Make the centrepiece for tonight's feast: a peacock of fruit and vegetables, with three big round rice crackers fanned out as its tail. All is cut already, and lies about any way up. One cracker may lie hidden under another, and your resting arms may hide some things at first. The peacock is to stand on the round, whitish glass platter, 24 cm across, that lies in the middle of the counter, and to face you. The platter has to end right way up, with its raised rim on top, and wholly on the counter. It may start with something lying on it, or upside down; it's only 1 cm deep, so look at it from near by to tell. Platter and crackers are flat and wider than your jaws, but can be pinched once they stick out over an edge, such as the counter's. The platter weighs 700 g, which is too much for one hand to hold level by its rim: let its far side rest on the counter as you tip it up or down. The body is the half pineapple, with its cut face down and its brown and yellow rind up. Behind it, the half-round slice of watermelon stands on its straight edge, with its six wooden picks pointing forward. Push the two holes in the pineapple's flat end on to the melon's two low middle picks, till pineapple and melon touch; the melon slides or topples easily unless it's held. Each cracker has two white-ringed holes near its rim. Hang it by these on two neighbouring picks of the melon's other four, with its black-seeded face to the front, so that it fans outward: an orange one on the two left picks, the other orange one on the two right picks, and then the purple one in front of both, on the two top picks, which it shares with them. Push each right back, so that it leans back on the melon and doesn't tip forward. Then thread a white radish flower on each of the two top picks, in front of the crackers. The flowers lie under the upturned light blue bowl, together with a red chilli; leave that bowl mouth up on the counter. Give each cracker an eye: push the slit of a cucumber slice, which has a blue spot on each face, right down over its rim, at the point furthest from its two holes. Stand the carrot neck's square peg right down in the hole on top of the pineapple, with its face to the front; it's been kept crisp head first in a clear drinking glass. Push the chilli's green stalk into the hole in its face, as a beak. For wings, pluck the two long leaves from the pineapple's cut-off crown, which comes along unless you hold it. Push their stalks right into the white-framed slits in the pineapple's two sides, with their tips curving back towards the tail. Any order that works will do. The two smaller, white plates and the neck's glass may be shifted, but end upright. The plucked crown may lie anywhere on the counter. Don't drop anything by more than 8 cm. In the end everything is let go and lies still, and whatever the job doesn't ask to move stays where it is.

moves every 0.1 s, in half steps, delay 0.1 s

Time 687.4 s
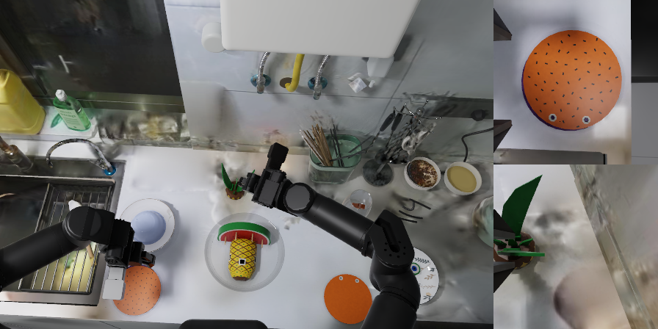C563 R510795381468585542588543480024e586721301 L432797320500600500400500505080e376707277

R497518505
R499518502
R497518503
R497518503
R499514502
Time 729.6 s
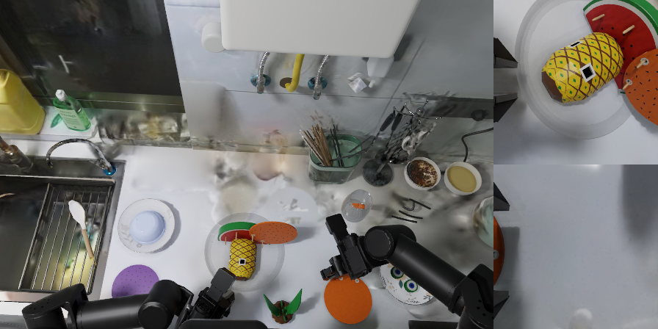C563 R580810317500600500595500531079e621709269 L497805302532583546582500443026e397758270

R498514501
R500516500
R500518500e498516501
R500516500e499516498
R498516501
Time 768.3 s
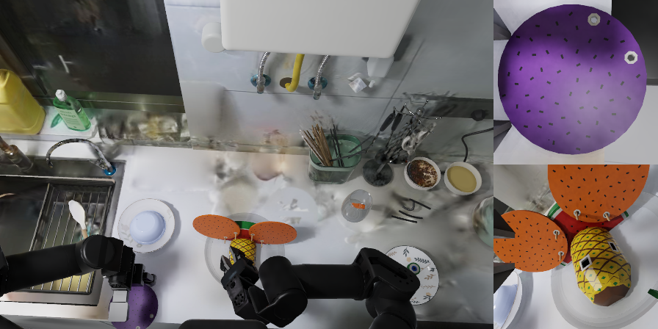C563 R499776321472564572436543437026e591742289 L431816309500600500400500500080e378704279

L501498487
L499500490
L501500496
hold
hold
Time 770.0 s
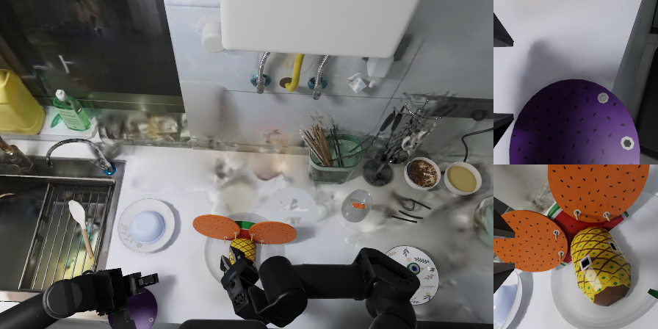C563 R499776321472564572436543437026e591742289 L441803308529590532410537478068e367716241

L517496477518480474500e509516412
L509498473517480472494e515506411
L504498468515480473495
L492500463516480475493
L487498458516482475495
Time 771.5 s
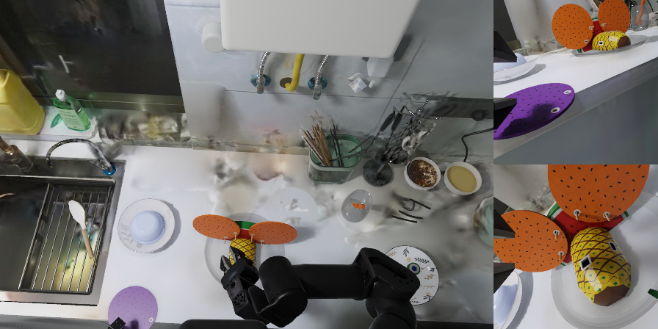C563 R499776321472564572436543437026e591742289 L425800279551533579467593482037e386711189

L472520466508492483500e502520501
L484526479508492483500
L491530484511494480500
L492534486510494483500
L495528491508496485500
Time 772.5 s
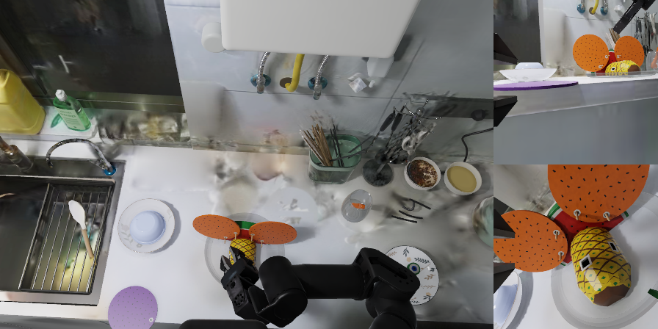C563 R499776321472564572436543437026e591742289 L419810270549505587495600497033e393730187

L501514496502498493500e538536486
L494510502505496495500
L495506503
L500504500
hold
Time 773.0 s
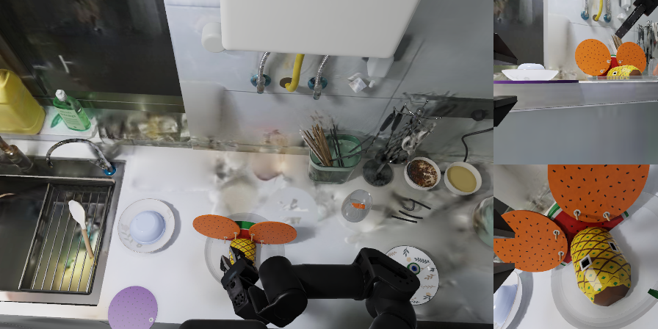C563 R499776321472564572436543437026e591742289 L419813270548500588500600500033e398736186

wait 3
L508500514
L514500527
L516496529
L509496518e530520490
L508498514e536522486
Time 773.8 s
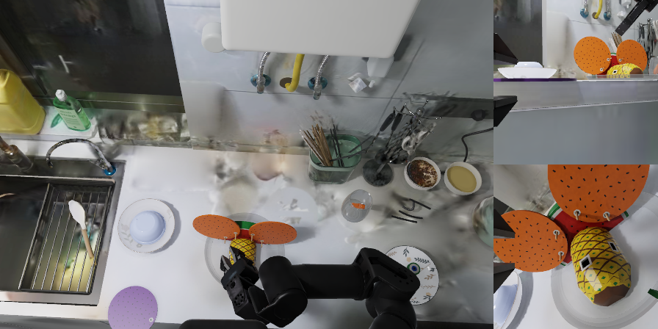C563 R499776321472564572436543437026e591742289 L422813273548501588500600499033e399738187

L501496520
L503496520
L504496515
L506496513e521514494
L506496513e525516493
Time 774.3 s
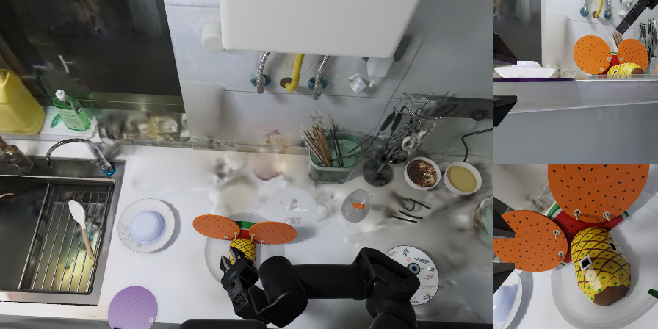C563 R499776321472564572436543437026e591742289 L424813276548501588500600499033e403741186

L502496514
L501496512
L500498506502500501467
L499498504502500499467
L499498502500500500480
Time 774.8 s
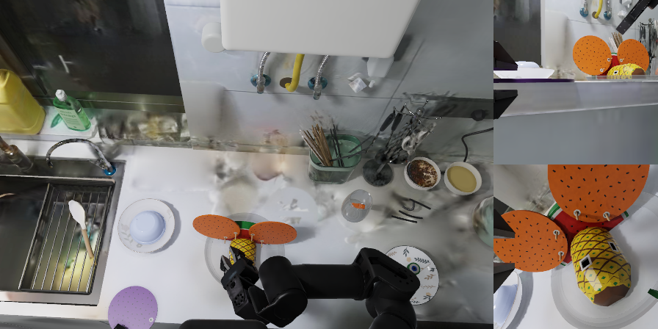C563 R499776321472564572436543437026e591742289 L425813278548500588500600500012e406744185

hold
Le508502498
Le508502498
hold
hold
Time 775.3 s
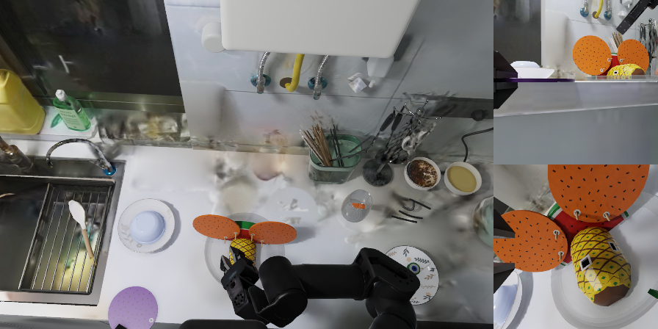C563 R499776321472564572436543437026e591741288 L425813278548500588500600500004e407743184

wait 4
R508498498494496508500 L502470501499502502497
R515494496486490516500 L507442502499504504497
R525490500486492518500 L506430500499504504497
R527488499483492521500 L519448507494510516497
R528490495478488525500 L533464514491516527497
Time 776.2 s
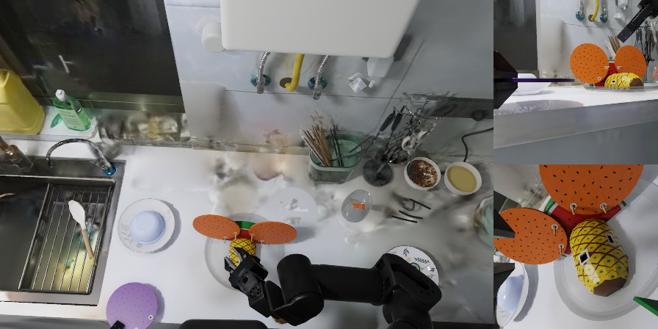C563 R501775320459567562437528428026e601738282 L426803280550504586495600498004e406737181

R535486499478488525505 L538472517491520529497
R534488497478488525505 L538476517489522528497
R534488497478490525505 L538476519489522528497
R534490497478490525500 L538474519491522529497
R535490501478490525500 L541476520493522529497e456472522
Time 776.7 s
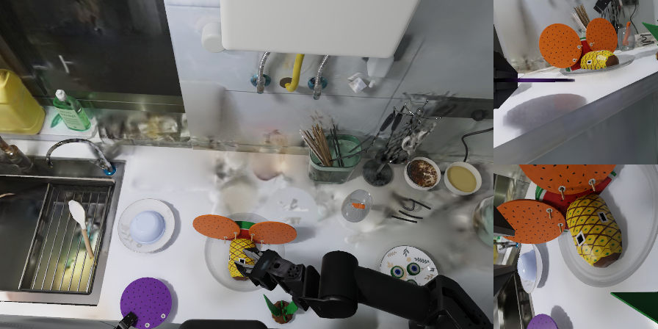C563 R508772317436566540444496417031e617728267 L436797285560528575468594491004e400728181

R535492499478488525500 L541476520493522527497e450474530
R535492499478488525500 L543476520490524525497
R535494499475490523500 L543474520491526527497
R534494501477490523500 L546472523495526526497
R533492499478488525500 L546472525497526526497
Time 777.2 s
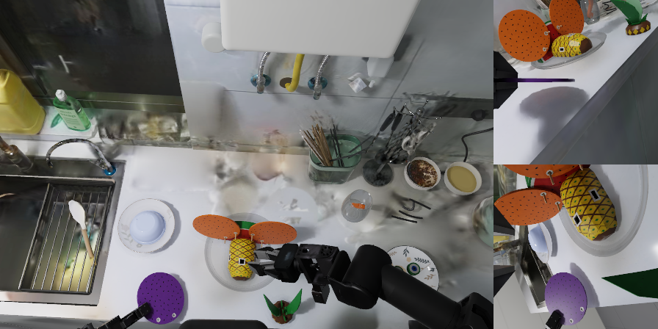C563 R515769315417554516460465415031e624721257 L446792290564551558442581492004e388724190

R533492499476488525500 L550470526498530521497
R533494499476488525500 L553468527500534516497
R532494497476488525500 L553468529506536509497
R530496496476488525500 L553470529509536502497e447482620
R528494497476488525500 L546476525511534495497e458476611
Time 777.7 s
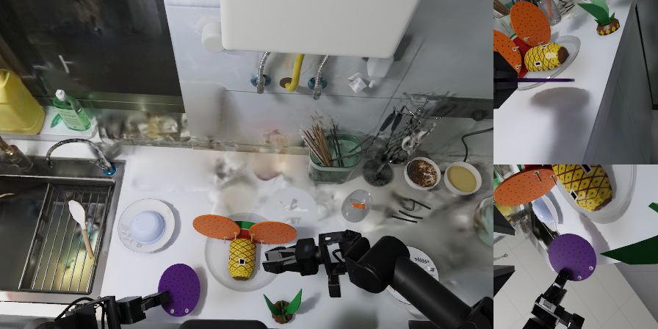C563 R523765314406533495483440421031e624721255 L459784296569560540431572511004e374724213

R528494497476488525500 L541478522511534489497
R516500500485494512500 L537482521511532487497
R505506503 L535484522513532486497
L534484520513530486497
L534486520513530486497
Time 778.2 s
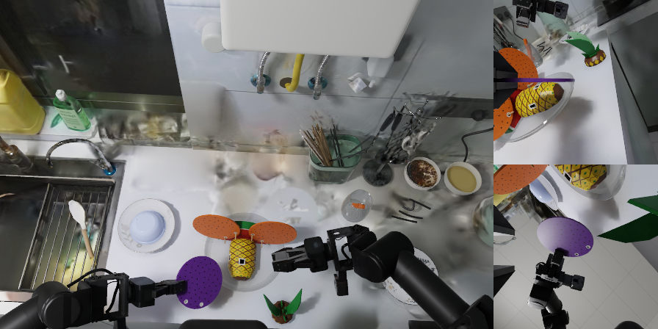C563 R528764313403520485497429429031e623724257 L469778301584548524446576537004e367718236

L534486520510530485497
L534488520511530487497
L534488518513530486497
L533488516511532487497
L529490517509528487497
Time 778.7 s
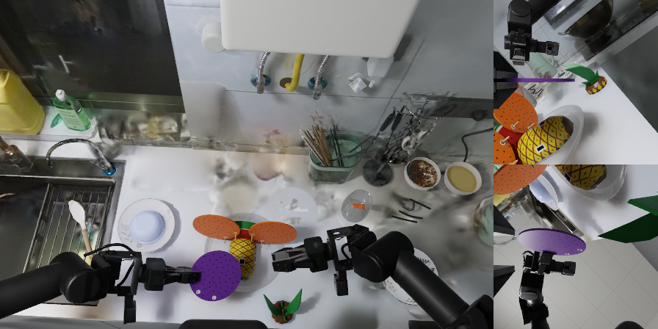C563 R528764313403519485497429429031e623724257 L480772307595531501474576559004e371706265

L526492518509522489497e529496561
L520494513508518492497e524502543
L513496509505510495497
L510498508503508497497
L512496505503510495497
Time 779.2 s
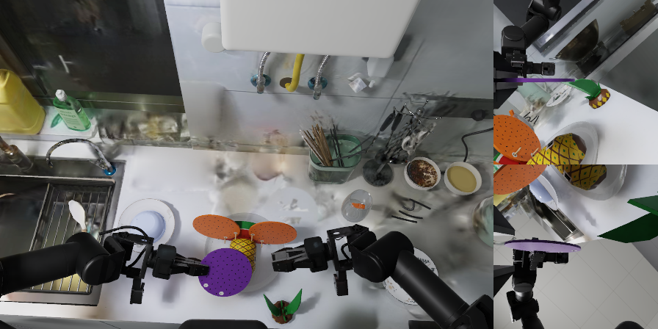C563 R528764313403519485497429429031e623724257 L485769310596523487491573567004e377704278

L512496507503510495497
L508498506503508497497
L508498506503508497497
L510496508503508495497
L510498508503508497497
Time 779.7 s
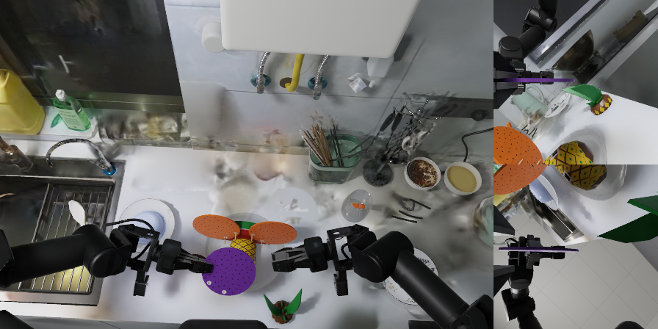C563 R528764313403519485497429429031e623724257 L488768311596520480500572570004e380703283

L505500505
hold
hold
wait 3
R476506496
R459510493501500502500
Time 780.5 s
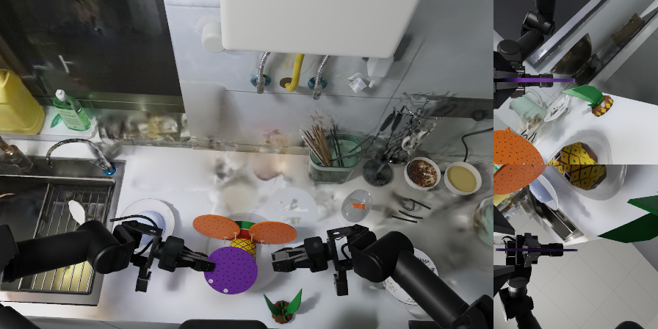C563 R527765314403520485496429429031e623724258 L489767312595519477503571571004e382703286

R455508485
R468506490
R473504493
R478504494
R479504493
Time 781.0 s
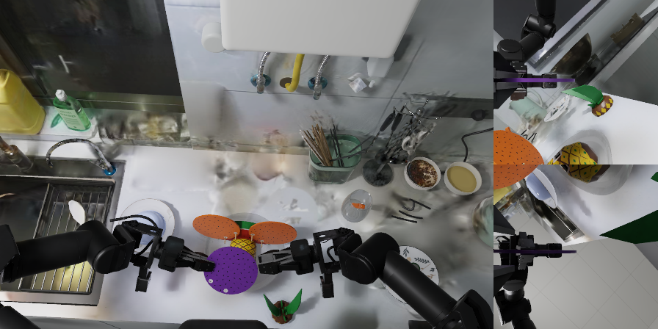C563 R518766312403519485497429429031e621728260 L489767312595519477503571571004e382703286

R482502495
R484502494
R486502493
R484504496
R486502495
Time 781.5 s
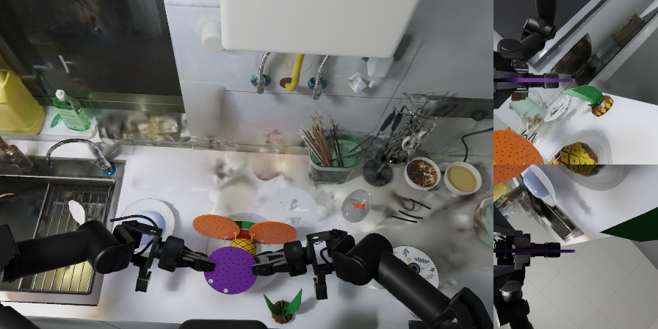C563 R515767311403519485497429429031e620729261 L489767312595519477503571571004e382703286

R493500496499500502468
R498500499499500502468
R499502498500500500480
hold
hold
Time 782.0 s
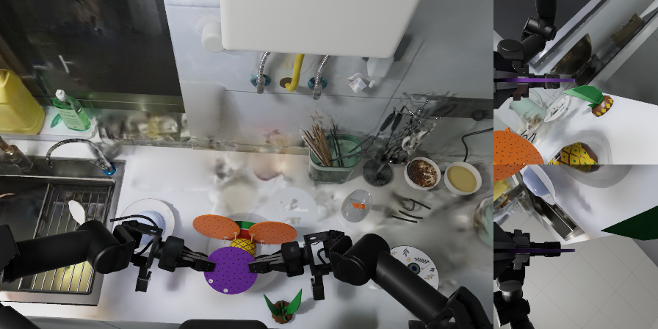C563 R513767311403518485497429430004e619730262 L489767312595519477503571571004e382703286

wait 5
L500500500499500498524
L500500500499500498524
L500500500500500500518
L500500500500500500505
hold
hold
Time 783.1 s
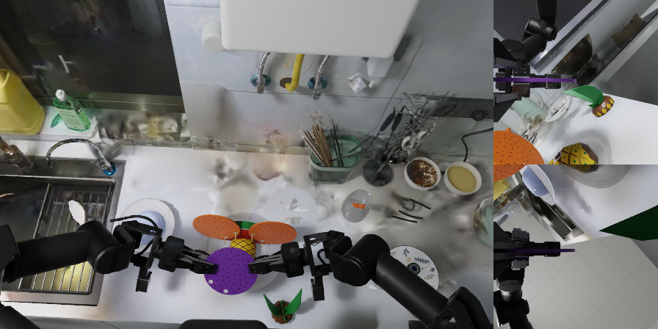C563 R513767311403518485497429429004e620730261 L489767312596519477503571571026e382704285

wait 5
R514494505 L471496508500498500500
R527490507501500498497 L442490514498496499500
R532488512 L433492520498494501500
R518470522515496488496 L463502516487484499500
R506456531525492477497 L489512511478476496500
R496450538529488476496 L502520501473474493500
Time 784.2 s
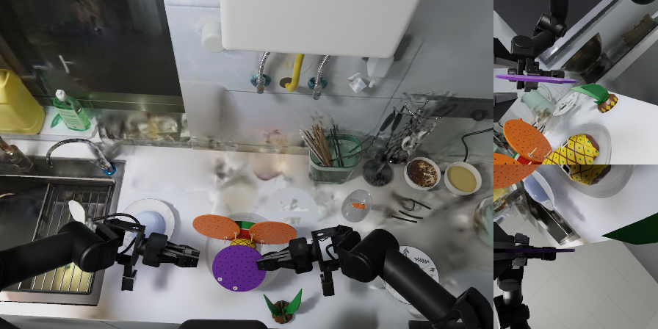C563 R518764313405526484494433426004e620726262 L479766316598515484499575566026e377704279

R493464537529488476496 L508522500473474493500
R492478538529490476497 L510520499473474493500
R493488537529490476497 L508520500473474493500
R493494535529490476497 L508520498473474493500
R492498533527488476496 L510522497473474493500
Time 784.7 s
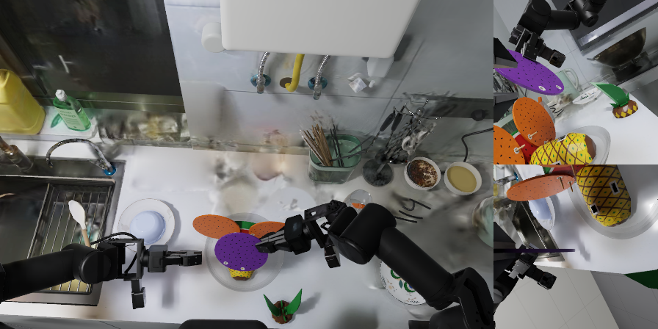C563 R518759322414549485488453412004e617722271 L481770317600508504491588547026e376708276

R492510531526488474497 L510520497473474493500
R492520531526490474497 L510520497473474493500e493526483
R491536529526490474497 L510520497473474493500e496526485
R492548531526488474497 L510518499475474492500
R493532514513492486497 L510518499475474492500
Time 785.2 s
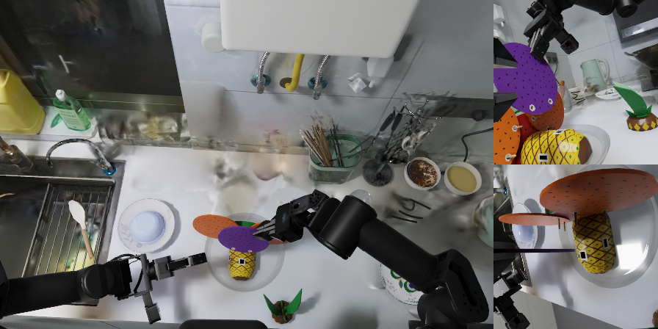C563 R517765332432573494489482402004e612720280 L483775319595505530489597520026e375714273

R494508500 L512518499473474493500
L514518496473476493500
L514518496475476490500
L514518496475474490500
L514518496473476493500
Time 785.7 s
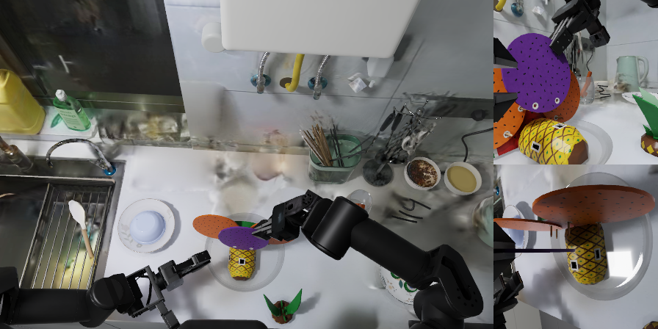C563 R517768333435576495490485402004e610720282 L485780321585508552494600494026e376719274

L515516496473476493500
L514514498475474492500
L515514496475476490500
L516516498475476490500
L516514500475476492500
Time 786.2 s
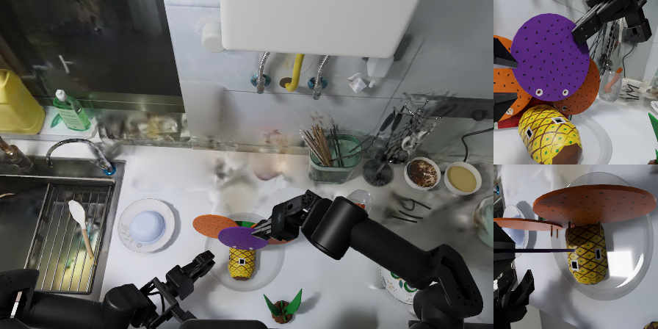C563 R516768333435575495490485402004e610720282 L487785322571518568505595471026e380726277

L516514498475476492500e519544503
L515512500475474490500e521548501
L515514500475474490500
L516510500479478491500
L515508500481480493500
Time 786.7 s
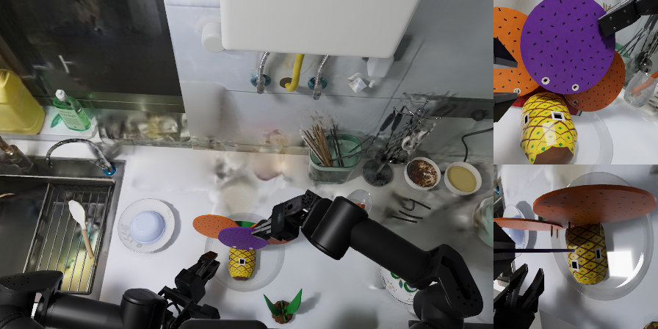C563 R516768333435575495490485402004e610720282 L489790323554531578520586452026e385737279

L511506501484484494500
L511504501486486493500
L509506502486486493500
L509506502486484493500
L505506503491488496500
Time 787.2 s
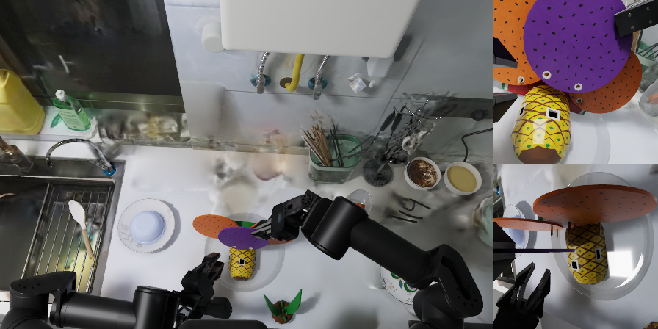C563 R516768333435575495490485402004e610720282 L491793323544540580532576444026e390744279

L504502501495494497500
hold
hold
hold
hold
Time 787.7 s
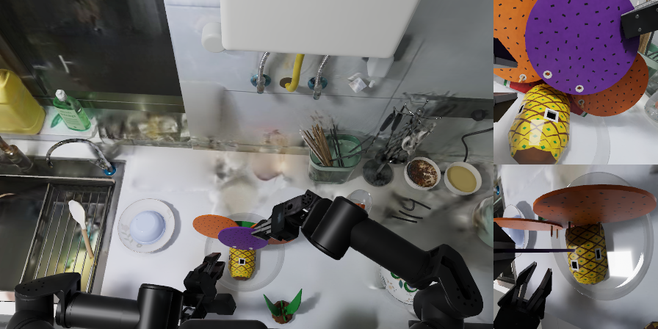C563 R516768333435575495490485402004e610720282 L492793323541542581536574443026e392747278

R502504506
R504508514
R505512517501500502496
R502510516
R502508508
R502506506
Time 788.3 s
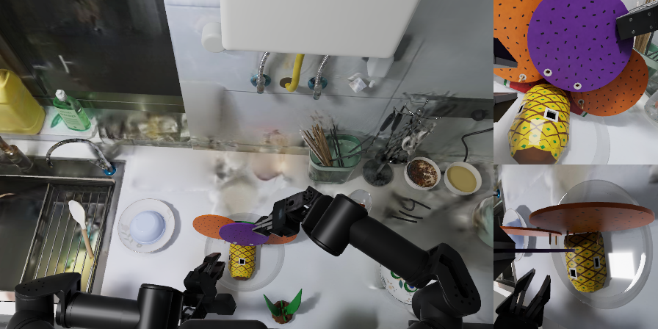C563 R517769336434575495491486401004e609720283 L492793323541542581536574443026e392747278

R502504508
R501504510
R502502514
R502502514
R500502508
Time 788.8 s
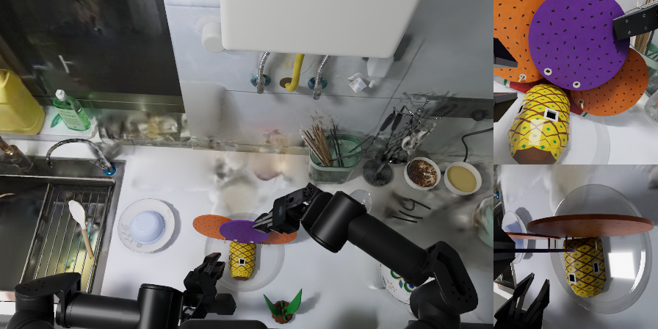C563 R517770339434575495491485401004e609721284 L492793323541542581536574443026e392747278

hold
hold
hold
R502500506
R501502512
R502502514
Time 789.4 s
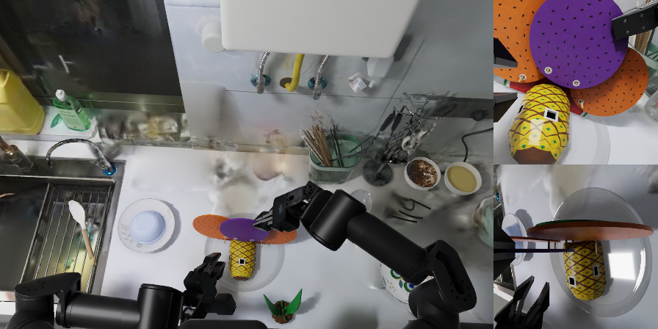C563 R517771340434575495491485401004e608721285 L492793323541542581536574443026e392747278

R501502512
R502502514
R502502514
R502500508
hold
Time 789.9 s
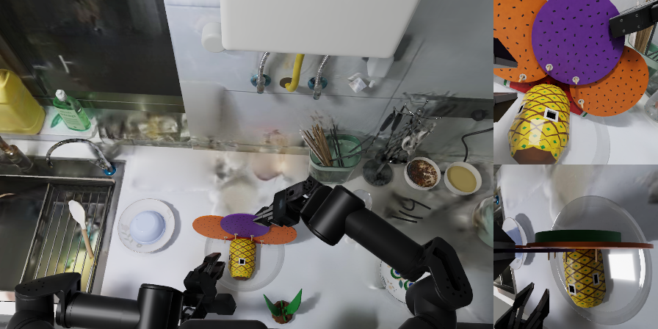C563 R518771344434575495491485401004e607721286 L492793323541542581536574443026e392747278

R500500500501500502518
R500500500501500502518
R502502499500502500515
R502502499500502500505
hold
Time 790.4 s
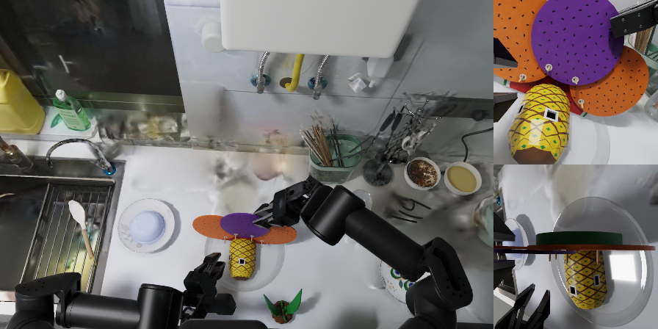C563 R517771344433574496491486401020e607720285 L492793323541542581536574443026e392747278

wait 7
R534472501503502497500
R568444500505504495500
R579464499513512488500
R570502491522518484500
R539514485513510488500
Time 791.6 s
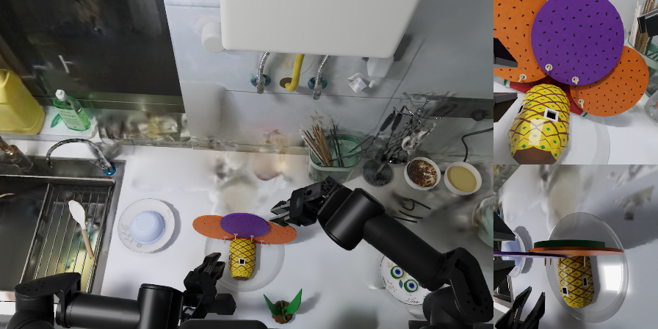C563 R530765344438578506483494402021e614716279 L492793323541542581536574443026e392747278

R541516483511512489500
R554522483519518485500
R541516485511512489500
R537516484511512489500
R554520485519518485500
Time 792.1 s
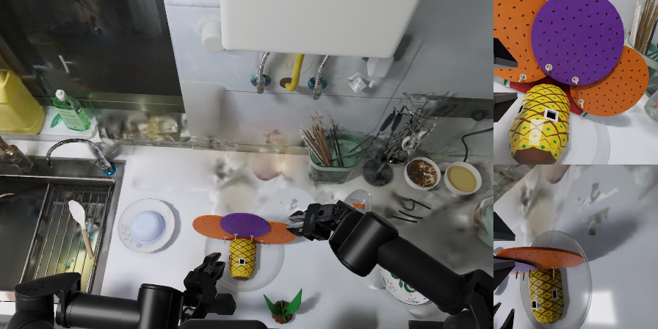C563 R542770340449583524471510405021e621714268 L492793323541542581536574443026e392747278

R539516483511510489500
R539518483511512489500
R556522485518518483500
R541518483509512489500
R537518482509512489500
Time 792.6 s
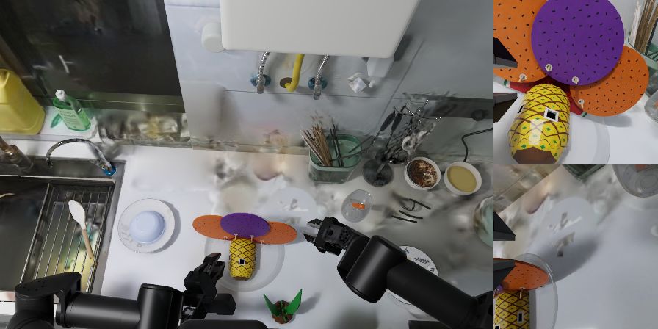C563 R554774337465583542460528412021e625712257 L492793323541542581536574443026e392747278

R555524483518518483500
R538520481511510489500
R538522479509510489500
R555522483519518485500
R538522481509512489500
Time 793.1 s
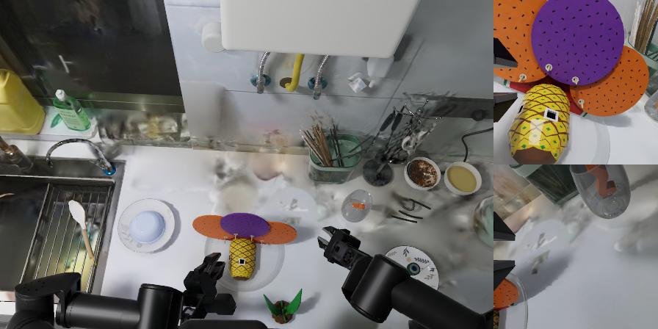C563 R566777335481579559454545424021e628710249 L492793323541542581536574443026e392747278

R538524479508512490500
R555524483518518483500
R538522479509512489500
R530522480506510492500
R542518487513514488500
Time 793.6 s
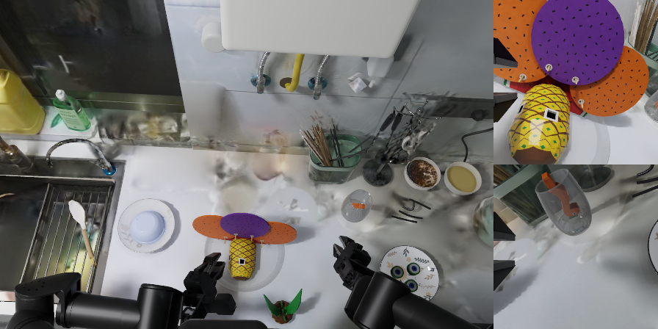C563 R577782332498572569451559437021e629708243 L492793323541542581536574443026e392747278

R538524479509512489500
R519516487503506495500
R518512489503504495500
R523510492507506494500
R522514490505508495500
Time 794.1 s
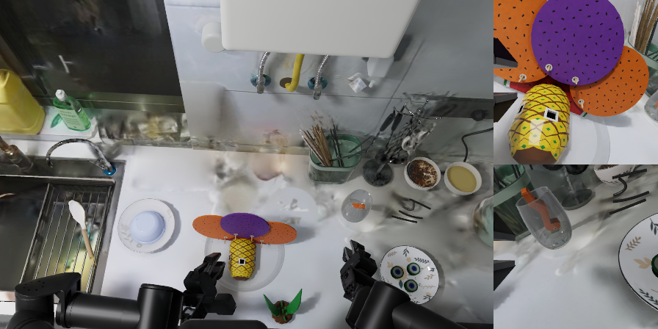C563 R584784329508566575451568445021e629708241 L492793323541542581536574443026e392747278

R517512493505506495500
R512510492503504495500
R512510492503504497500
R513510494503504497500
R515510494503504495500
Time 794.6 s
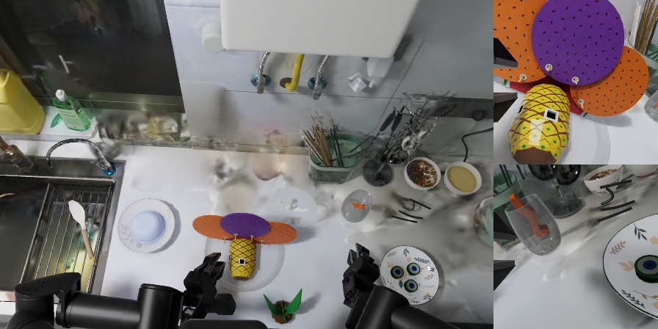C563 R589786328515561577451573452021e629708240 L492793323541542581536574443026e392747278

R509506495
R503506497
R502504499
R501504498
hold
